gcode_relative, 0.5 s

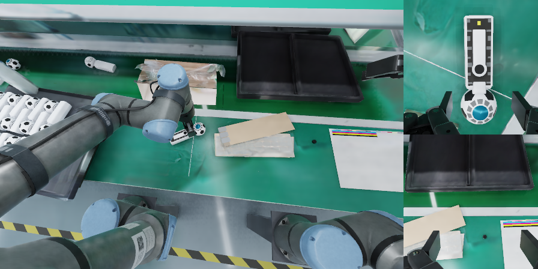R 379 -362 411, 47 -1 -88, 1 -100 1, 88. L 364 122 92, 0 0 -100, 90 44 0, 68. Camera 73 -6 758, 36 10 -93, 11 -99 -6

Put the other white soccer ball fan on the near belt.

T2 G91 G1 X-4.6 Y6.5 Z-52.8 A0.0 B0.0 C0.0 S64.4
